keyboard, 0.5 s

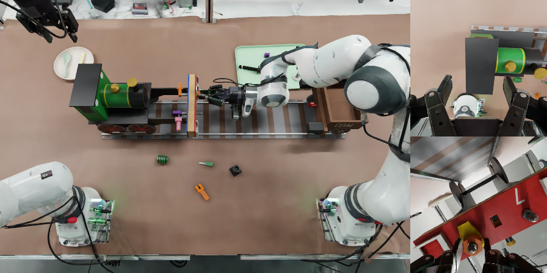R -24 886 522, -100 -2 4, -3 -46 -89, 31. L -438 583 536, -1 100 -1, 100 1 4, 70. Camera 1039, -1 94 35, 100 1 0

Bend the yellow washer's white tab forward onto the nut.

R> a1 z20 L> x1
